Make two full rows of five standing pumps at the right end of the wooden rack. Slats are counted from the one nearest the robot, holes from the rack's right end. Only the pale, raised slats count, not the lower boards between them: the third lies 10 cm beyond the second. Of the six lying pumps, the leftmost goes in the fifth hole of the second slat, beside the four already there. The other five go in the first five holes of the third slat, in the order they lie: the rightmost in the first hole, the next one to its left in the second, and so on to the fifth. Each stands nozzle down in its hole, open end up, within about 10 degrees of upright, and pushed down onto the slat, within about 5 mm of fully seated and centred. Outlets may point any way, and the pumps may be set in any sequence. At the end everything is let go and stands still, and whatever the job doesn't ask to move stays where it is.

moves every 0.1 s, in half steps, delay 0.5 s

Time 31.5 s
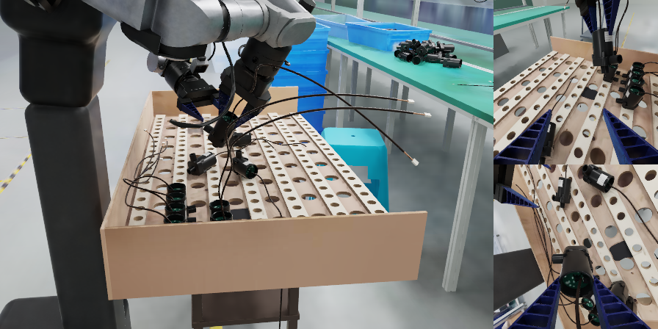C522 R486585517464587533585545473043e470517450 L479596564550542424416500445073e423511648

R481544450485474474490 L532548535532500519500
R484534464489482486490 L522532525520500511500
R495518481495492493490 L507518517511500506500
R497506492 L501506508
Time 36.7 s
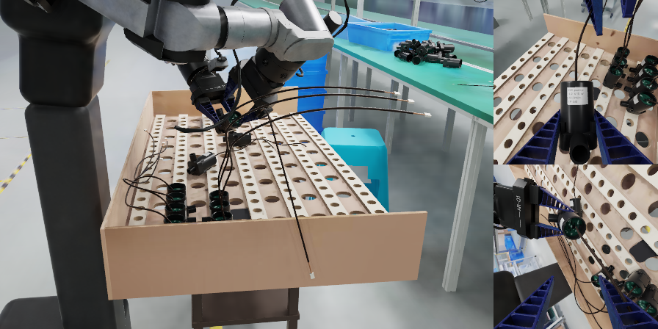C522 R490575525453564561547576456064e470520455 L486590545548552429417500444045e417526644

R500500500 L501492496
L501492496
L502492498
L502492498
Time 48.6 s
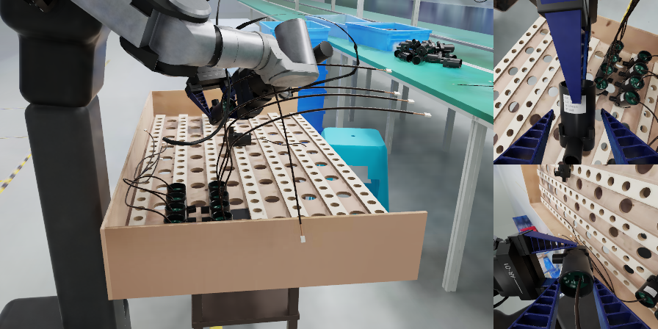C522 R485579537454554570515583446043e469525457 L483584541539571442417500444076e422533638

R497520492486460466490 L494534610502470510500
R493522497486460466490 L506560619502462512500
R494524499486458464490 L507574629502458514495e435486509
R494524499488458464490 L509572626502458514495e444496503
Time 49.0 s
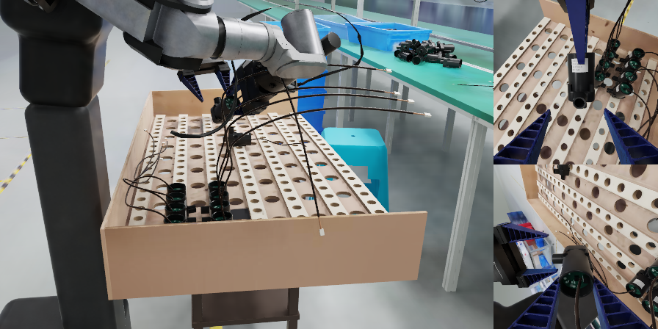C522 R488578531453563562531578445043e471520458 L478575556542572445421499439077e413521647

R494524499488456464490 L509574628504458513500
R493524497486458464490 L509572628504458512500
R494522499486458464490 L509572628504458512500
R494522499486456466490 L509572628502458514500
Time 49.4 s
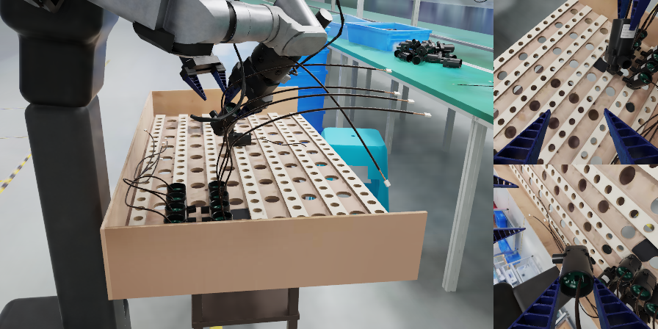C522 R487582530455578543560562450043e474517461 L479584577548575455437495423076e402514652

R491526497486456466490 L509572626502460514500
R491528497488458464490 L509572628504458512500
R477536494488460465490 L510568620502460512495e504540485
R464544490488460467490 L509564614502462512495
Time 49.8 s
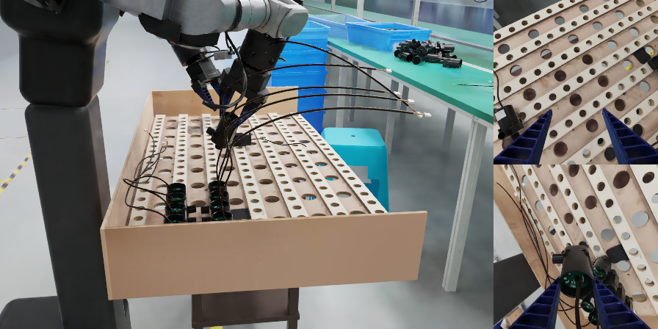C522 R487588529468592522586538468043e475514464 L481599603552581473463492407073e394515652

R462540488490470477490 L509546588503472508500
R464532490494480487490 L504532558501482506500
R483516495497490494490 L500518524500492502500
R492506499 L499506508
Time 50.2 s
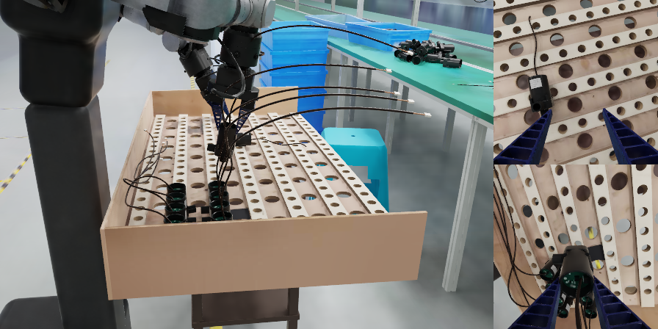C522 R484595527491600505600509496043e476513466 L483615631550586491496492400070e394520650

hold
hold
hold
R502516500 L503512495502498500495
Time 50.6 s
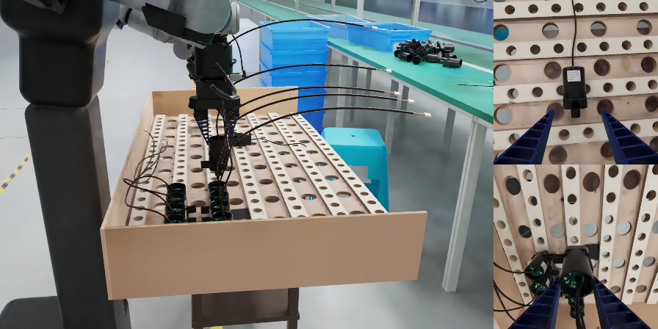C522 R479600526500600500600500508043e475515467 L485620642548588498507493400068e396524648

R500530500 L509522494504498499495
R496560499 L517540493504498499500
R498580500 L524552496506496497500
R495580495 L526554496
R497570494 L524550500
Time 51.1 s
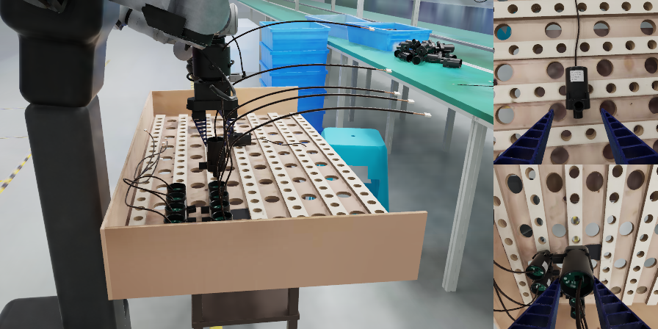C522 R479601526500600500600500508043e475516467 L485621641549587499508494400066e397526647

R499552496 L521536505
R500540498 L512524502
R502526500e488522502 L506512501500500502460
R500518498e489518498 L500506500500500502460
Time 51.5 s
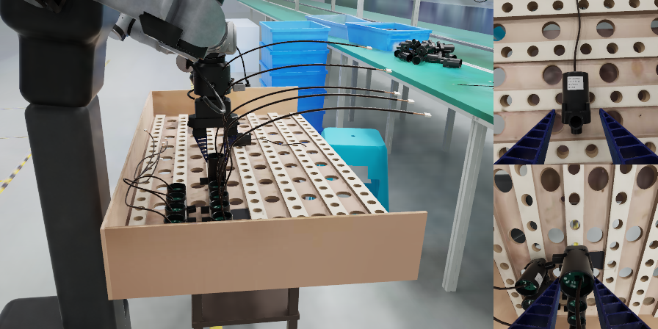C522 R478615526500600500600500509043e473522469 L489630640550587502509497400064e400533642

R500508498 L498502500500500500460
L498502500500500500460
L498502500500500500460
L498502500500500502460
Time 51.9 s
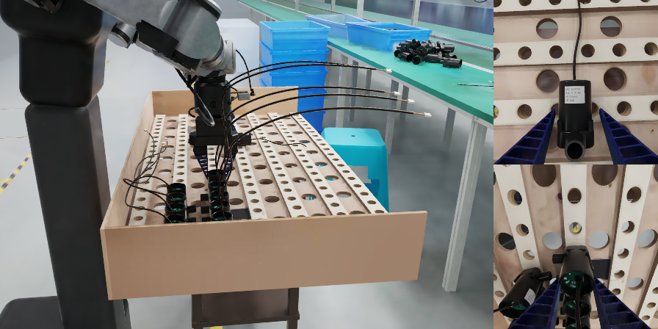C522 R478623526500600500600500509043e471526471 L493635640550587502509497400050e404537639

hold
hold
hold
hold
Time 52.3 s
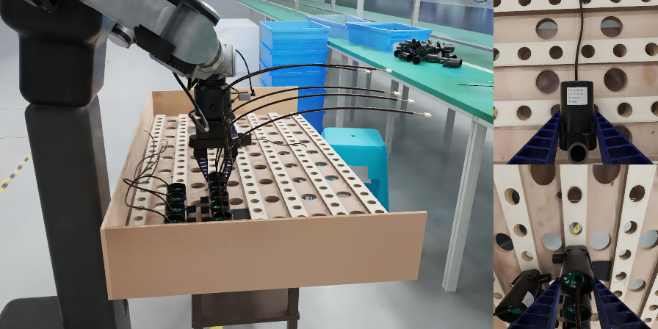C522 R478624526500600500600500508043e470528471 L493635640550587502509497400045e404537639

R500502500500500498519 L498482500
R500502500500500498519 L498462500
R498484498500498500520 L503426483499506494490
R496466499500500500506 L506406464498512490490
R506436501503506506500 L502414427496522487490
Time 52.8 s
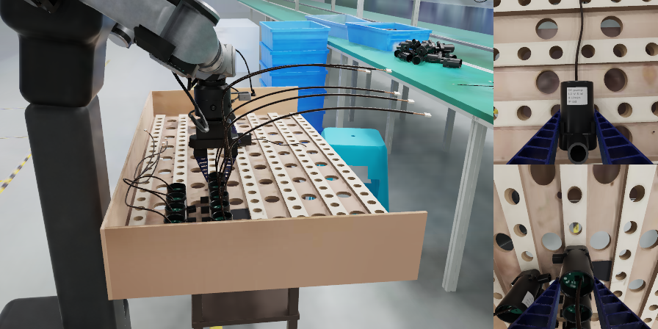C522 R478624526500600500600500508043e470528471 L493635640550587502509497400045e404536640

R509418503508512511500 L499430397493530483490
R523416502514526520500 L493442373490536479490
R523424502516536532500 L493444371490538477490
R533430501516542534500 L492446368490538477490
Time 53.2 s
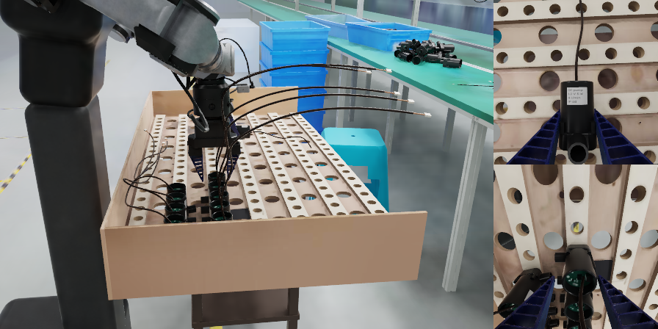C522 R477619526499600500600501508064e471525468 L491622635552585499504496400045e399531644

R533432501518544535500e496496476 L492448368490538479490e480510491
R532434499518546537500e494502479 L490448366490538479490e488514490
R528436499519546541500 L492444368488536478490
R530436499519546539500 L492446368490538477490
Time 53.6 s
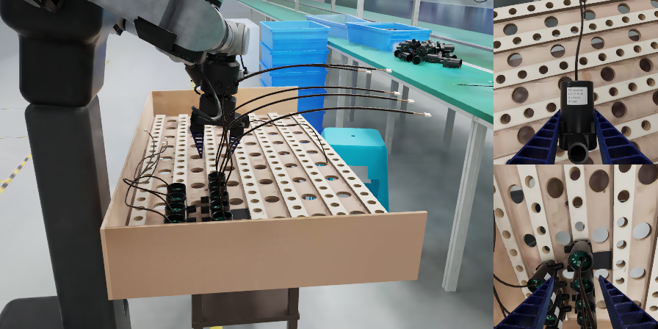C522 R479605526483598509598518493064e472521464 L490611614560578482481492402045e394528646

R530438497517546540500 L492446366490538477490
R530436497517546540500 L492444366490538477490
R530436499517546542500 L492444366488538478490
R519452505516540536500 L493446371488536480490
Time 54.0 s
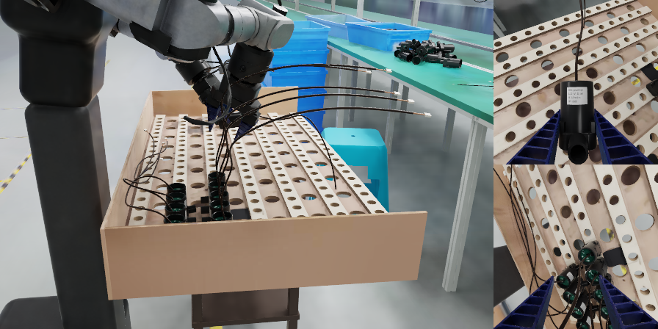C522 R484589527460585534579550466064e472519459 L487601584562566458451491413045e392530644

R510470512513534528500 L492450380490534479490
R499490516507520517500 L493460410493526483490
R493504517504510510500 L496472440494518491490
R492504513 L499484472497508494490
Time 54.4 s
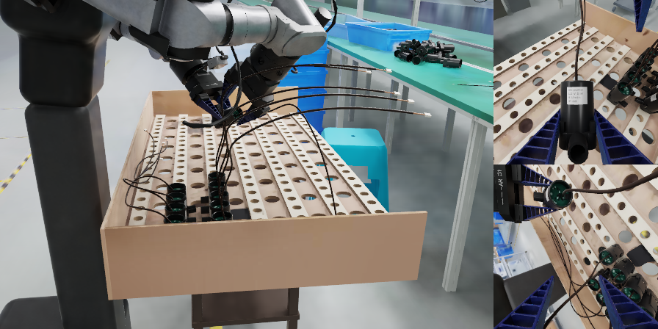C522 R489577528453568556551573455064e471519457 L485592560558554439431494428045e397532643

R497502505 L505490491e499506494
L502494498
L502494500
L502494500
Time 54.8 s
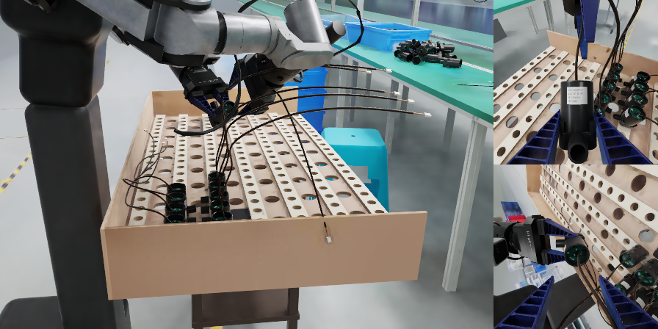C522 R489574531454558568533582453064e470521456 L483585541550546427418499443045e404535641

L502494500
L502494500
L502496500
hold
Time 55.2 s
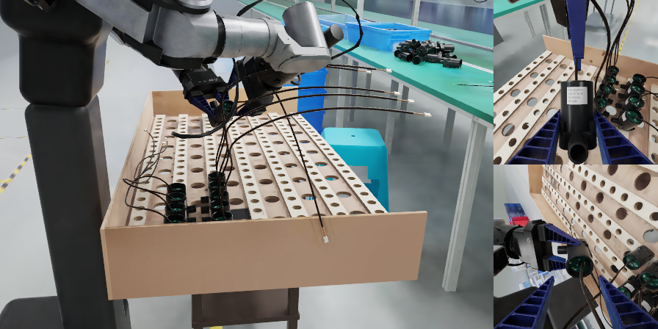C522 R489574532454557568532582453064e470522456 L483584540550545426418499443045e405536640

hold
hold
R497506505500502502495
R491514510503502504495
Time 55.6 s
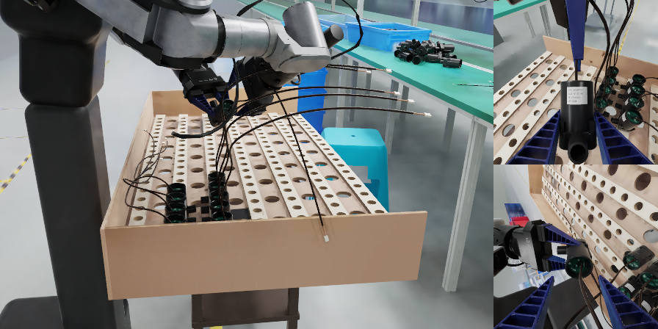C522 R489574532454557568532582453064e470522456 L484584540551544426417500444045e405536640

R483524519505502505494
R478530526505504505500
R480524524
R483516517
R491506508500498500460
R494504501500498500460
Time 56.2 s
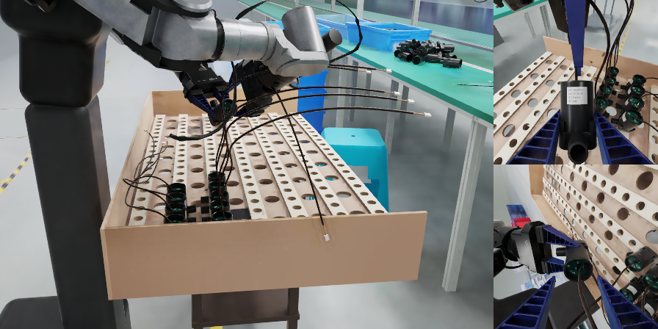C522 R487577535454554570529584454058e469524457 L484584540551544426417500444045e405536640

R498500500500498502460
R496500501500498502460
R496500501500500500460 L500500500500500500533
R496500501500500500460 L500500500500500500533
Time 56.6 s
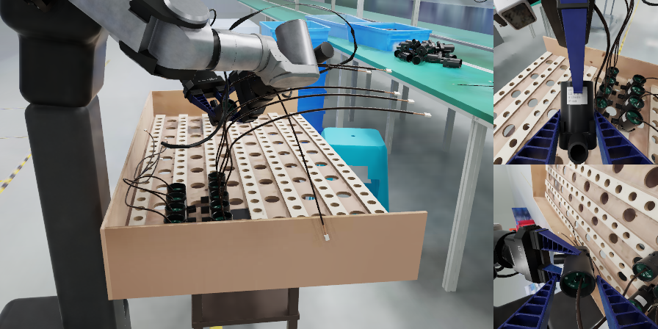C522 R485580538454553571528584454044e468527458 L484584540551544426417500444045e405536640

R504492489 L495496507500500500528
R513486480 L490492514500500502508
R513484471497494492490 L478484528
R508484466493486485490 L470478538
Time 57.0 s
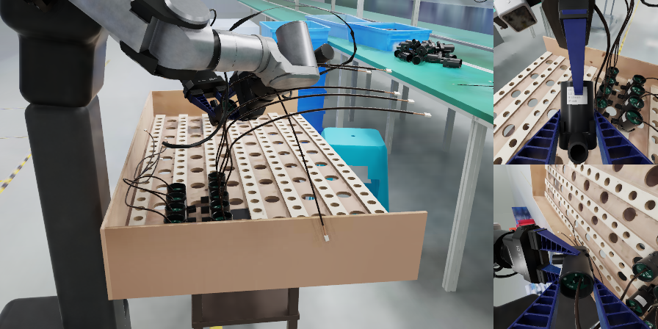C522 R485580538454553571527585454043e468527458 L484584540551544426418500443049e405536640

R487498474489474473490 L465476544
R469514483484466466490 L465474546
R456522489483460462490 L474478551
R454524490483458460490 L483482554
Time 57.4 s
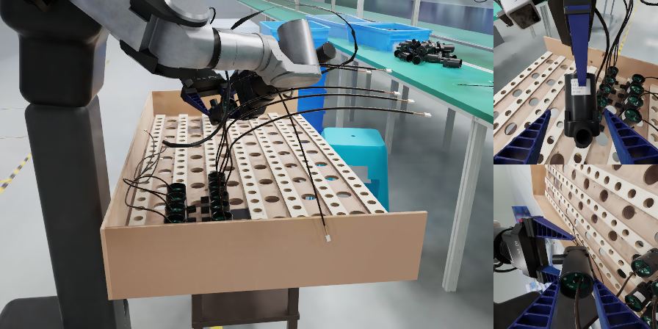C522 R486579534453554569529584454043e468525457 L482581543551544426417500444077e404531643

R452526492481458459490 L500492561
R452524492483458458490 L513498565
R452524492483456460490 L523504575504500499495
R452524492481456461490 L525506575504500499495
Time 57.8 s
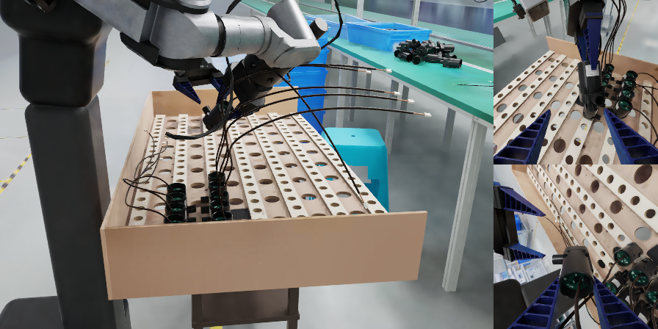C522 R481581529453571552556570456043e469522454 L476576553551544426418499443077e402517650

R450526492483456460490 L527506575502500500495
R448526493483456462490 L527504577
R442536492482458465490 L527504575
R438544492484460464490 L526504571
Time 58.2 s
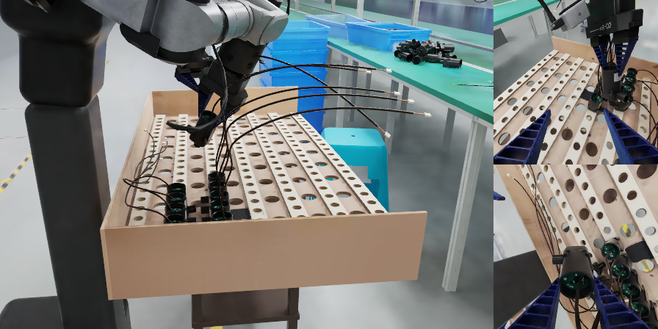C522 R472587527465589528585543469043e470519454 L478574566550544425417499444075e408498654

R446540491488470476490 L519504554
R458532493493478485490 L513504538
R483516497496490490490e505496519 L505504519
R490504500e506490509 L502504510
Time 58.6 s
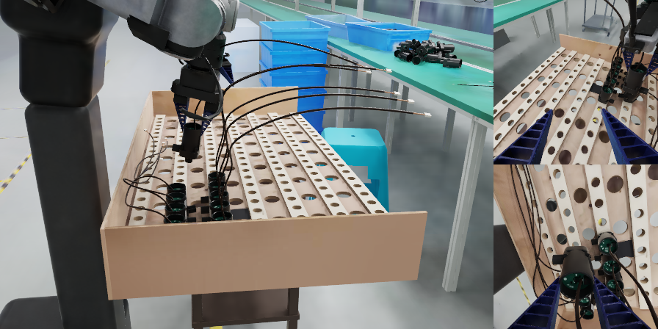C522 R461595525490599505599510496043e472520461 L484574582550543425417499444071e412489654

R503498504
hold
hold
hold
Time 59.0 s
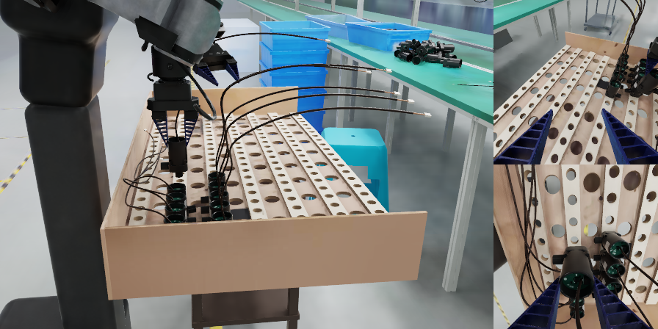C522 R454600523500600499600500508043e472522467 L486574588550544426417500444071e413488654

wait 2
R500514500
R500530500502500500490
R497560496
R497582496
R495580495
R497570494
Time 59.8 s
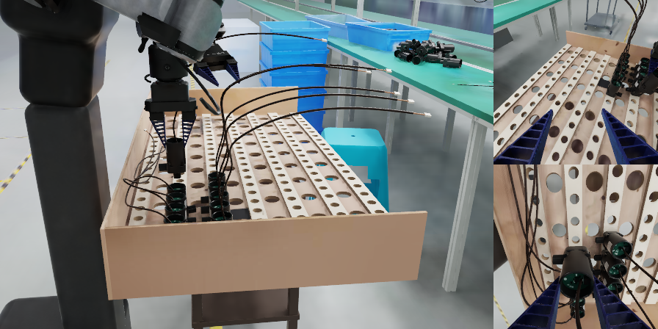C522 R454601524501600500600499508043e472522468 L486574588550544426417500444071e413488654

R497554496
R497542496
R498526498
R498518498
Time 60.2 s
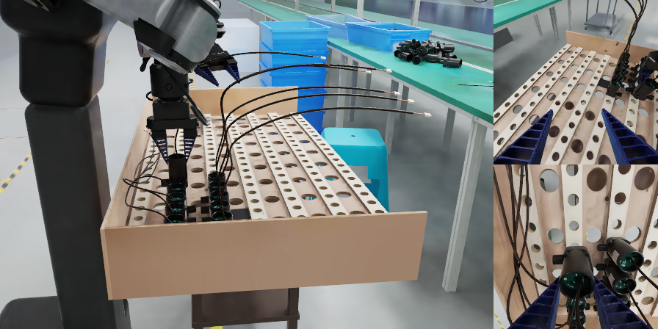C522 R454615524501600501600499508043e470527467 L486574588550544426417500444071e413488654

R498510498
R500504498
hold
hold
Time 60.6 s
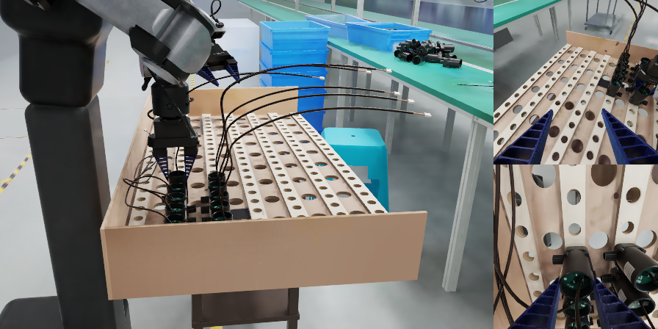C522 R454623524500600501600499508043e467531468 L486574588550544426417500444071e413488654

R500500498500500502519
R500500498500500502519
R500482498500500500520
R500466500500500500506
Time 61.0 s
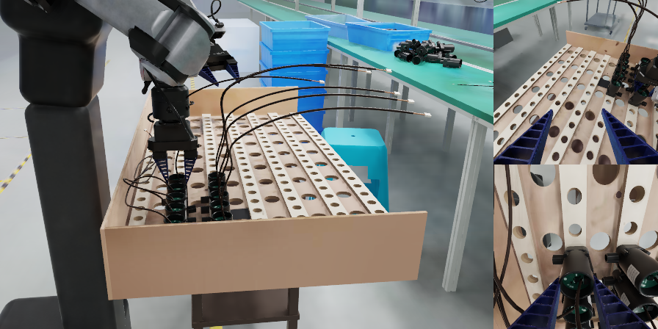C522 R454624524500600501600500508043e467532468 L486574588550544426417500444071e413488654

R500434512
R500412522
R498404547
R497406563
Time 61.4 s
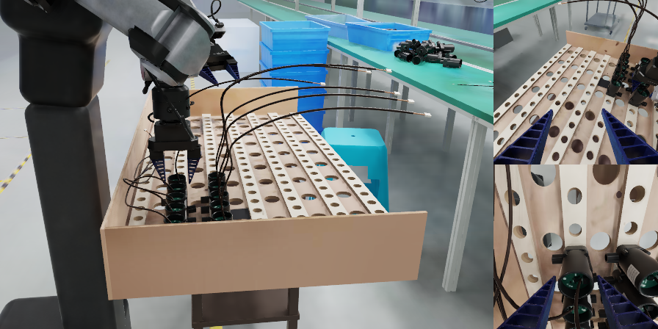C522 R454623523500600500600500508062e468530468 L486574588550544426417500444071e413488654

R497428555
R499452541
R499478518
R501492506e507484507
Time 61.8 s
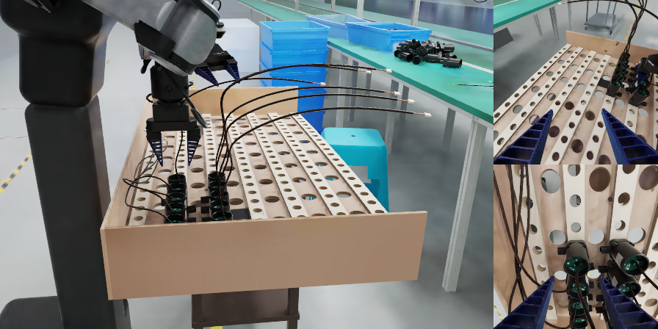C522 R453608527499600500600501508064e471526471 L486574588550544426417500444071e413488654

Re506486501
hold
hold
hold
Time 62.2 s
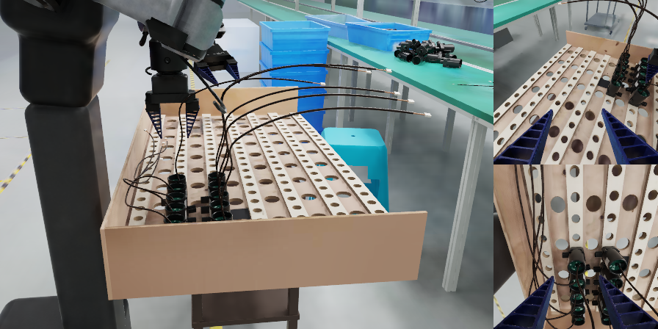C522 R452597536500600501600500508064e473522479 L486574588550544426417500444071e413488654

hold
hold
hold
hold
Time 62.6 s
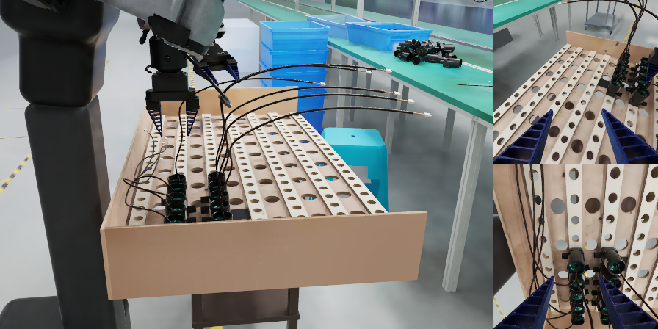C522 R453597536500600501600500508064e474520480 L486574588550544426417500444071e413488654

hold
hold
hold
hold
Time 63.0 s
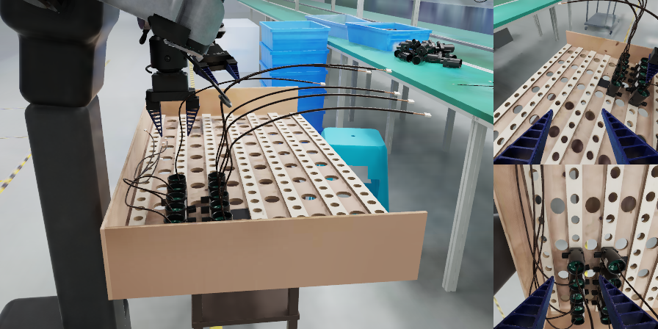C522 R453597536500600501600500508064e474520480 L486574588550544426417500444071e413488654

hold
hold
hold
hold
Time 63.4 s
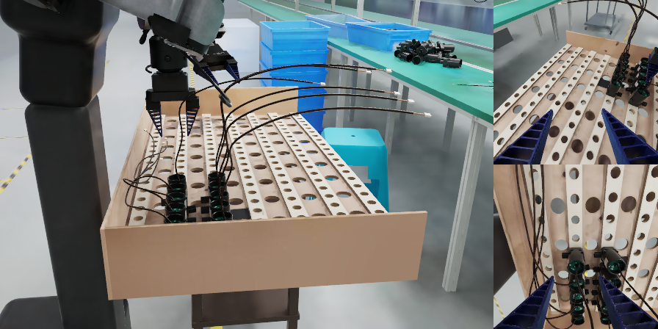C522 R453597536500600501600500508064e474520480 L486574588550544426417500444071e413488654

done
